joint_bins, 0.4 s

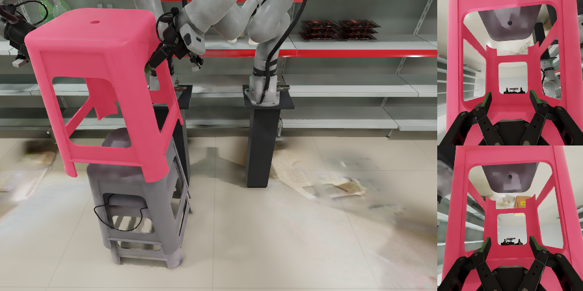R joints 52 -17 89 -122 -41 141 -91, -446 200 1000, 8 76 -65, -100 9 -3, 86. L joints 100 10 34 -106 37 79 50, -430 468 1007, -11 -81 -57, 99 -14 -1, 86. Camera -1276 -33 1349, 77 0 -64, 0 -100 0

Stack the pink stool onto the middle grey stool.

88 99 166 114 130 162 154 255 133 147 127 108 117 162 113 255
